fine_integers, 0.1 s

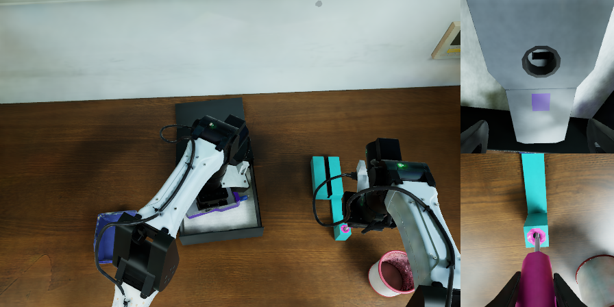R 314 -280 128, 3 4 -100, -15 -99 -4, 22. L 398 62 97, -9 24 -97, -96 -27 2, 67. Camera 60 -7 941, 47 0 -88, -3 -100 -1
31395,-28028,12808,-30930,2384,-438,2195,39811,6169,9728,-23775,17991,3239,6652

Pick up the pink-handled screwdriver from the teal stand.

31412,-28035,11666,-30921,2388,-172,727,39812,6169,9730,-23778,17988,3227,6572
